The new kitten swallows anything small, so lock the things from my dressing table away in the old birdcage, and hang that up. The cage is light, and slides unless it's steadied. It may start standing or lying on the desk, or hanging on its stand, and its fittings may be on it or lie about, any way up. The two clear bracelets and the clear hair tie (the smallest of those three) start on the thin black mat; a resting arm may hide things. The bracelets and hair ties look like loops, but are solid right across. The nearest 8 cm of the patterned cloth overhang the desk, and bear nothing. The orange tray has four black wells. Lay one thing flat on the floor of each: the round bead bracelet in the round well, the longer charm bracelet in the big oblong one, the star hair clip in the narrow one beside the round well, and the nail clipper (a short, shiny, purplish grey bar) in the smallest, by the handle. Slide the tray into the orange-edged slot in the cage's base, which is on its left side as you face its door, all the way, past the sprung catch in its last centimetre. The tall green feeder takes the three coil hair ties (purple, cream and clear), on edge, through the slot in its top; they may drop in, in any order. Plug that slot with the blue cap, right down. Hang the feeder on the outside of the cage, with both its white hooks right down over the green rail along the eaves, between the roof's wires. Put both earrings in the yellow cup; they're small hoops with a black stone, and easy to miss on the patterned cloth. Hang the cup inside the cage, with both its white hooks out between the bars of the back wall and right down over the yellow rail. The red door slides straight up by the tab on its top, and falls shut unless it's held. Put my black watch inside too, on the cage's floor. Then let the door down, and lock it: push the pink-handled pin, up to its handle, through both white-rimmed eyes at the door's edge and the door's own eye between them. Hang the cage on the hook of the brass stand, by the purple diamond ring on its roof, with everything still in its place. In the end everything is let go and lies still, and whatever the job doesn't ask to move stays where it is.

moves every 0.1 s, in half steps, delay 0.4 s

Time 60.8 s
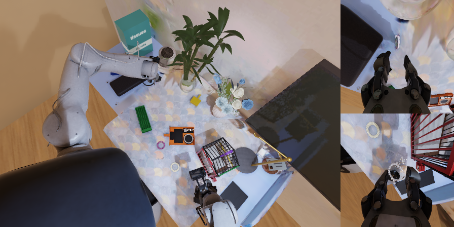C568 R539723247495593537595493530046e539615163 L473740406508594534598499478033e414632358

R465512568500508500490e507538556
R471510548e505534535
R473512549500504503490
R474518558502508501490
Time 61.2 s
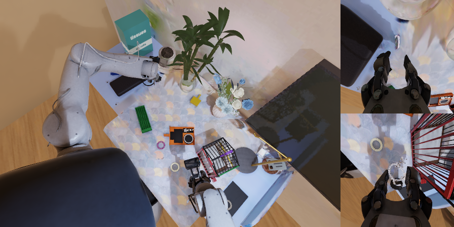C568 R532724259497593537597493524046e540618173 L473740406508594534598499478033e414632358

R466520566502506501490
R472514547
R477516547500504500490
R479522558500508500490
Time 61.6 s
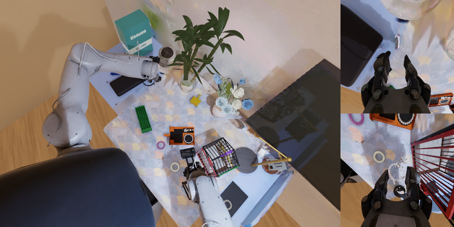C568 R527727269499593537598493519046e541624183 L473740406508594534598499478033e414632358

R469526569500506503490e484550557
R477518547e489540536
R479520547500506503490
R481526558500508500490
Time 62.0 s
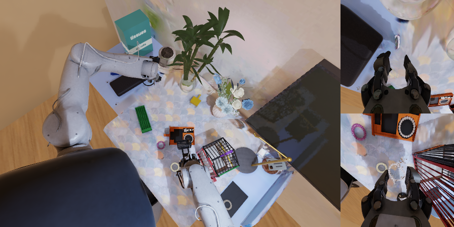C568 R524730278500593537599494516046e540629192 L473740406508594534598499478033e414632358

R475530568499506502490
R479520547
R484520547500504503490
R485528556500506503490e467544543
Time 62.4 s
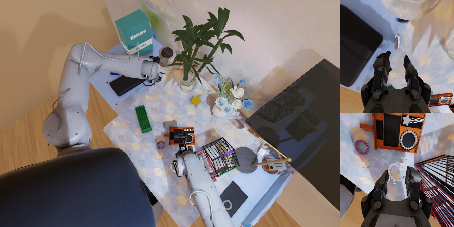C568 R520736290501593537599494511046e536637203 L473740406508594534598499478033e414632358

R480530559499506502490e462548544
R481524548
R487518540502504501490
R494516533
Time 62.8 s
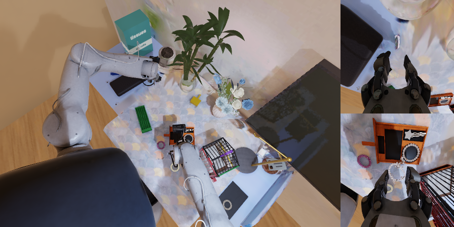C568 R517741301502593537600496507046e531643212 L473740406508594534598499478033e414632358

R493514527500502500490
R494512523499502502490
R496512517
R498510513
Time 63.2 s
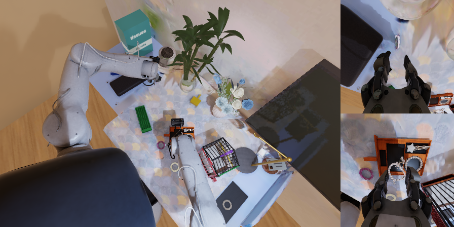C568 R515745309502593536600496504046e525649219 L473740406508594534598499478033e414632358

R496508512e488520504
R496508509500502500490e489522502
R494506513
R496506512
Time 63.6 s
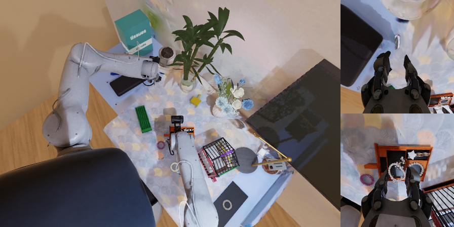C568 R514747312502593536600497503046e521652222 L473740406508594534598499478033e414632358

R497502508
hold
hold
hold
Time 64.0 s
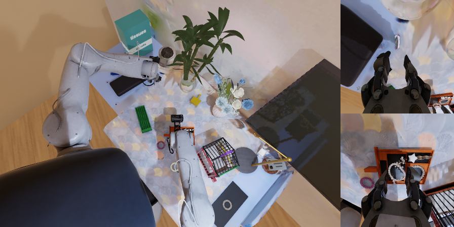C568 R514749314502593536600497502046e519654223 L473740406508594534598499478033e414632358

R499504502
R497510500
R497512500500502500490
R498514499
R500514500
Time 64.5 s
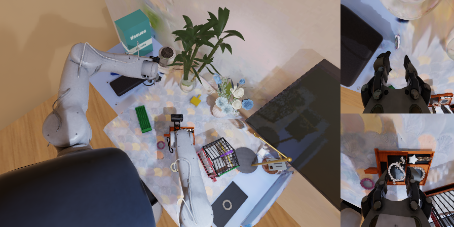C568 R514749315502593536600497502046e518655224 L473740406508594534598499478033e414632358

R500510500
Re498512496
R500500500500500500514e499510494
R498500499500502503509
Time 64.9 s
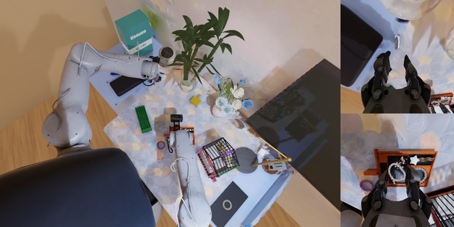C568 R513751315502593536600497501046e517656224 L473740406508594534598499478033e414632358

R504502498500500500506
R504502498
R504502498
hold
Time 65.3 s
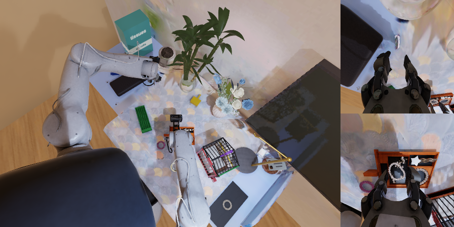C568 R513752315502593536600497502051e516658224 L473740406508594534598499478033e414632358

hold
hold
hold
hold
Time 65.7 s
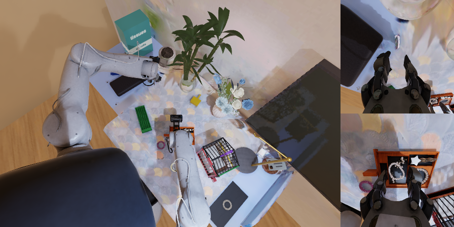C568 R513752315502593536600497502055e516658224 L473740406508594534598499478033e414632358

R496470495502500501460 L501518508
R494440491504500501460 L503536517500504500500
R500452497504500501460 L499528512
R491472474513500502478 L497524508
R475476448524500504493 L503526510
R475478441523498506500e551518406 L501528508
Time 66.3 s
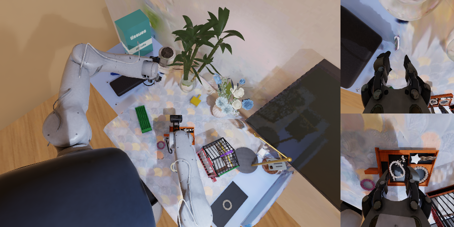C568 R512747314502593537600497502023e520656220 L473743407510594533597498477033e416634358

R481480440520498507500e539522405 L500528510
R479482436523502509500 L500528510
R479484432523502509500 L500528510
R486488426520502509500 L499518504500500500467
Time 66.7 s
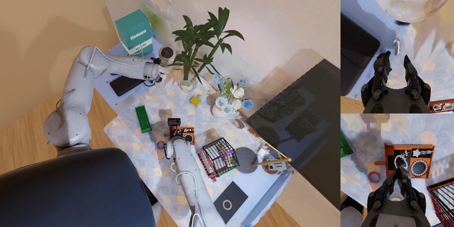C568 R509741307500587549600498503000e528655208 L473748409509594533597499476033e420637358

R490488424520502509500 L497506500500500500467
R492490421519502511500 L500500500500500500481
R495496448511502508500 L500500500500500500489
R502498448509504509500 L502500501500500500489
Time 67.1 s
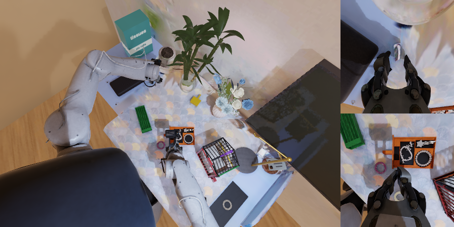C568 R505738297496578562600503503000e534658192 L474753411509594534597499476027e423640357

R502490438515504510500 L502500501500500500489
R507494420515504513500e480506389
R508500447509504509500e483506427
R520500451506508509500
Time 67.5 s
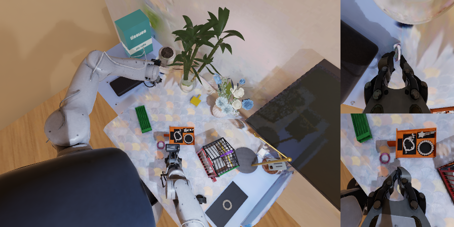C568 R503735284491568573599510503000e535660171 L474753411509594534597499476012e423640357

R525494444511506512500
R533500428509508516500
R524504451503508510500
R533506460500508510500
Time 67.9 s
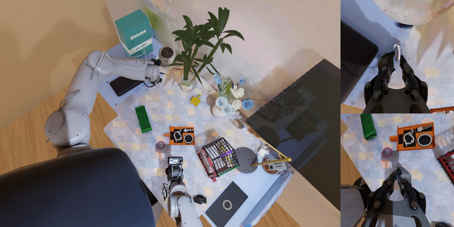C568 R504734274489561578599516502000e533660157 L474753411509594534597499476012e423640357

R543506457501508513500
R564510447501514513500e473490447
R543504467500510507500e480496466
R547510474497510508500
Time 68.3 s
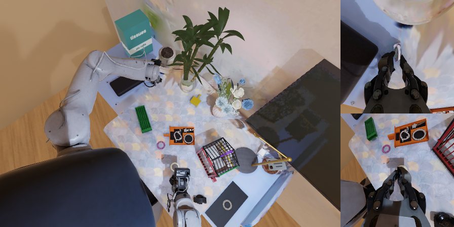C568 R508733263485555582596526500000e529657144 L474753411509594534597499476012e424640357

R556510476496510512500
R578514469495514511500
R553508481497508505500
R552510488495508504500
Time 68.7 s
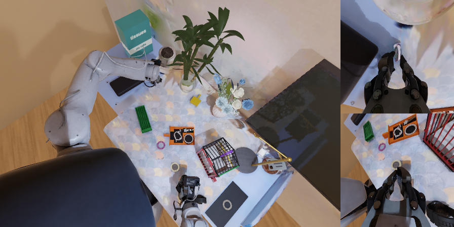C568 R516735255486554583594534494000e526655138 L474753411509594534597499476012e424640357

R561512489493510510500
R576512490493512510500
R549506496497508505500
R549508500495508504500
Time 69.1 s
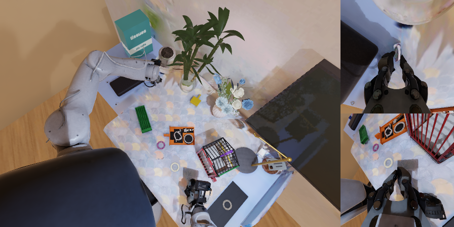C568 R527738250488556582591540486000e525653137 L474753411509594534597499476012e424640357

R559514502493510507500
R577514502493512507500e507516522
R548508504495506504500e502514514
R545510505494508505500
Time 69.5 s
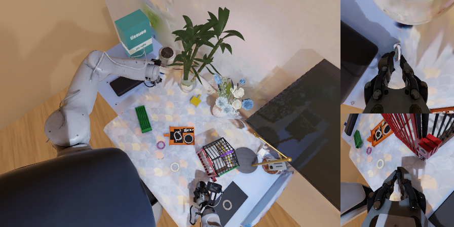C568 R539741247490559580587545478000e526654138 L474753411509594534597499476012e424640357

R556516507491510509500
R572516512491512506500
R548508512493506503500
R546508515493506503500
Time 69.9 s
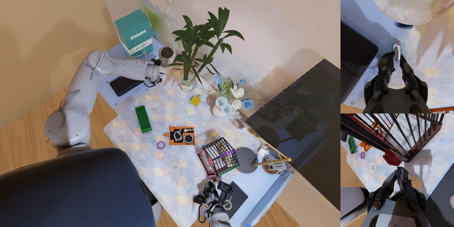C568 R550744247493563577583547469000e528655142 L474753411509594534597499476012e424640357

R555512516492508504500
R555512519493508503500
R533506516496504502500
R514508522
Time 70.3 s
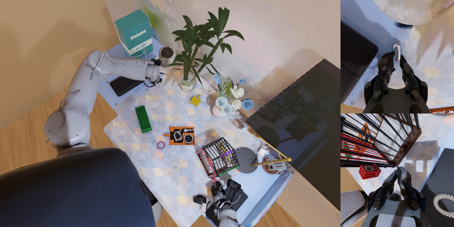C568 R561747247495568573578548461000e530657148 L474753411509594534597499476012e424640357

R508512527499502502500e500520527
R504514529e499522526
R499510519
R497508515
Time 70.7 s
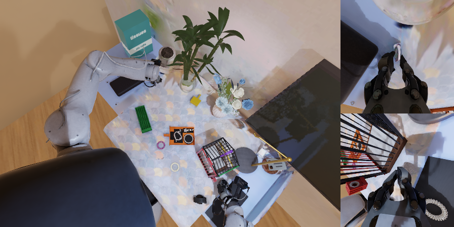C568 R569749249497570571576548456000e532658154 L474753411509594534597499476012e424640357

R496506517
R495506518
R496506517
R497506515
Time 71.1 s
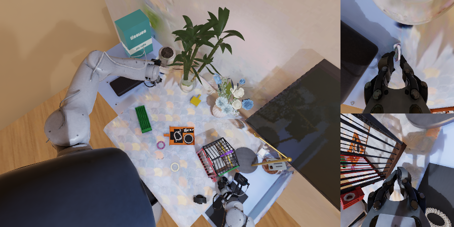C568 R570752253497571571575548455000e532661158 L474753411509594534597499476012e424640357

R497506515
R498506513
R499504509
R498500506
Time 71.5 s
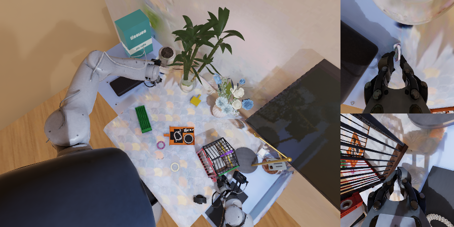C568 R569753255497571571575548455000e532662160 L474753411509594534597499476012e424640357

R498500503
R498500503
R498500503
R498500503
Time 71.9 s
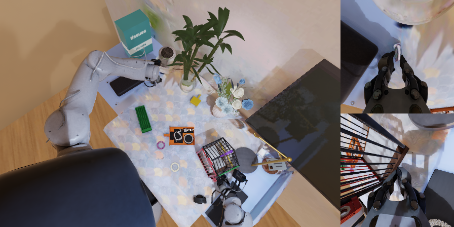C568 R569754257497571571575548455000e532663161 L474753411509594534597499476012e424640357

R498500503
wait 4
L501470491
L503438482
L513448460
L521474439501498498490
L524488424
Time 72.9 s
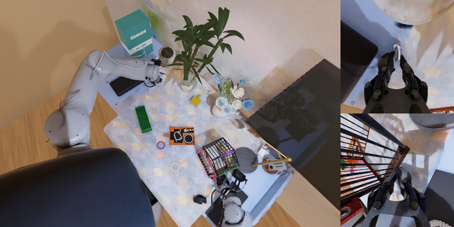C568 R569754257497570571575548455000e532663161 L473751410509594533597500476012e422639357

L516490453
L514492456498498499490
L513490446
L522490427498498499490
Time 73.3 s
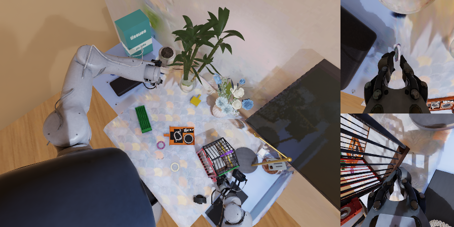C568 R569754257497570571575548455000e532663161 L476745401508594534597500477012e417635358

L513494453
L513496453
L512494440502496501490
L520494423
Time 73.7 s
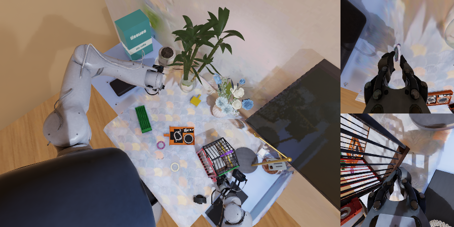C568 R569754257497570571575548455000e532663161 L479743388508594534598499479012e416634358

L516496450
L513498453498498499490
L514496442
L520498423498498499490
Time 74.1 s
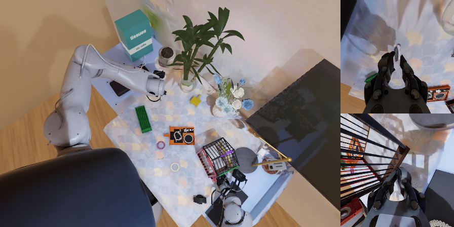C568 R569754257497570571575548455000e532663161 L482742377507594535598500481012e416635358

L513498450
L513498450499498502490e526498501
L514498442e537500499
L523498426500498500490
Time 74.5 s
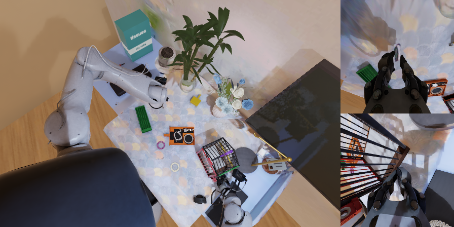C568 R569754257497570571575548455000e532663161 L485741368507594535599499483012e418637358

L513500453
L513502450
L514500442500496500490
L520502423e557500491
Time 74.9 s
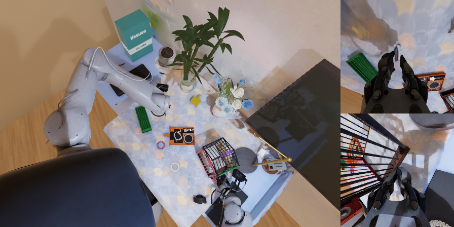C568 R569754257497570571575548455000e532663161 L487741356505594535599500486012e423638357

L516500450498498499490e546490493
L514500456
L516502445503496500490
L517506427500496500490
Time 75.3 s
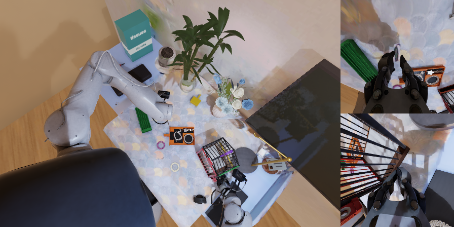C568 R569754257497570571575548455000e532663161 L490741345504594534599499489012e429641356

L513504450
L513506453500498500490e546500483
L515508444500494500490e558502477
L517506441
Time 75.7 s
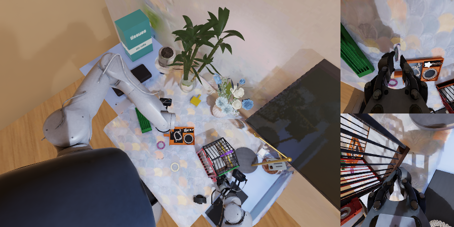C568 R569754257497570571575548455000e532663161 L493742334504594535600499492012e439641354

L514504456502498501490
L509506462
L510506468500498500490
L508506474e530492485
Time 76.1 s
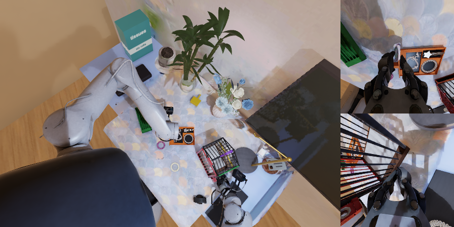C568 R569754257497570571575548455000e532663161 L496743322503594534600499495012e448643350

L507504480e530486485
L505500486503500500490
L504502488
L504502488500498500490
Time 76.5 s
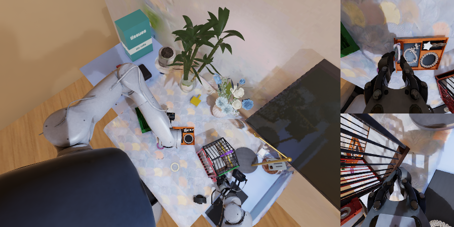C568 R569754257497570571575548455000e532663161 L498745314501594534600499497012e455645346

L502504490e520488489
L504502488e524484487
L503500495
hold
